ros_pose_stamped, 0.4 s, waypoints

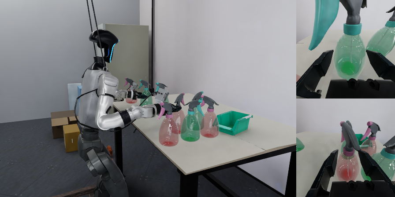R 297 -233 132, 99 12 -5, 12 -99 0, 51. L 376 292 79, 98 -18 -13, -17 -98 2, 81. Camera -276 -1116 409, 42 88 -22, 90 -43 0
right_pose: {position: {x: 0.2966, y: -0.2331, z: 0.1318}, orientation: {x: -0.724, y: -0.043, z: -0.687, w: 0.040}}
right_gripper: {position: 0.0505}
left_pose: {position: {x: 0.3759, y: 0.2916, z: 0.0795}, orientation: {x: 0.748, y: -0.058, z: 0.658, w: 0.067}}
left_gripper: {position: 0.0809}

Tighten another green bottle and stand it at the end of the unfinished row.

right_pose: {position: {x: 0.2555, y: -0.2066, z: 0.1421}, orientation: {x: -0.718, y: -0.105, z: -0.680, w: 0.105}}
right_gripper: {position: 0.0521}
left_pose: {position: {x: 0.3838, y: 0.2888, z: 0.0755}, orientation: {x: 0.752, y: -0.060, z: 0.653, w: 0.068}}
left_gripper: {position: 0.0340}
